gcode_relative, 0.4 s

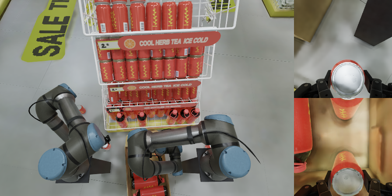R 113 -116 103, 0 0 -100, 99 10 0, 64. L 180 353 138, -29 -17 -94, -50 87 0, 64. Camera -28 -9 1564, 42 -1 -91, -1 -100 0

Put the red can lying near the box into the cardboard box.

T1 G91 G1 X0.0 Y-0.2 Z3.1 A0.1 B0.0 C0.0 S79.5
T2 G91 G1 X0.0 Y0.7 Z4.2 A0.0 B0.0 C0.0 S44.7
